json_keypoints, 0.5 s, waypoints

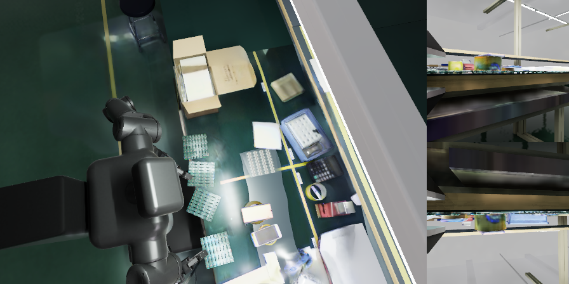R 122 -258 2, 94 34 0, 1 0 100, 32. L 122 111 2, 76 -65 -1, -1 0 -100, 37. Camera 197 -114 1213, 7 31 -95, 98 -22 0
{"right": {"points": [9.4, -299.0, 2.1, 121.9, -257.7, -24.2, 122.2, -257.9, 27.4]}, "left": {"points": [30.3, 188.6, 3.2, 121.3, 110.9, -26.5, 122.0, 110.7, 30.5]}}

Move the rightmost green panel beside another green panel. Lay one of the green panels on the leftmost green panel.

{"right": {"points": [13.7, -294.6, 4.5, 127.3, -255.9, -5.3, 127.3, -256.0, 14.7]}, "left": {"points": [34.9, 185.2, 4.4, 126.3, 107.4, -5.4, 126.3, 107.5, 14.6]}}
